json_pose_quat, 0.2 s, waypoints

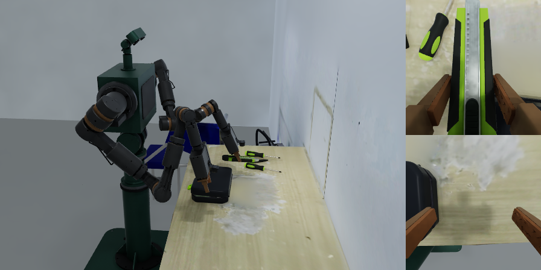R 390 -372 136, 25 0 -97, 0 -100 0, 71. L 499 -11 99, 43 7 -90, 9 -100 -3, 36. Camera 519 -1773 848, -10 93 -34, 99 11 0
{"right": {"position": [0.390, -0.372, 0.136], "rotation": [0.001, -0.992, 0.002, -0.127], "gripper": 0.071}, "left": {"position": [0.499, -0.011, 0.099], "rotation": [0.026, -0.974, -0.042, -0.221], "gripper": 0.036}}

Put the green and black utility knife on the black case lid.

{"right": {"position": [0.389, -0.369, 0.136], "rotation": [0.003, -0.992, 0.002, -0.130], "gripper": 0.072}, "left": {"position": [0.490, -0.027, 0.105], "rotation": [0.002, -0.976, 0.116, -0.183], "gripper": 0.000}}
